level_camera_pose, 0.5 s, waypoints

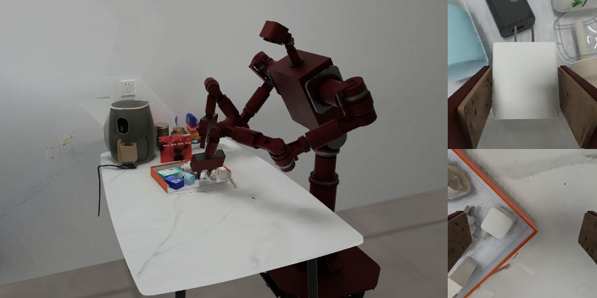R -91 721 2058, -15 99 5, 32 0 95, 74. L -94 798 1835, -22 87 45, 89 0 45, 41. Camera 841, 0 34 94, 100 0 0
R477680765485599505532500595074 L477700709478587545589500545041

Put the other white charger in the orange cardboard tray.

L477703709478587545590500544034
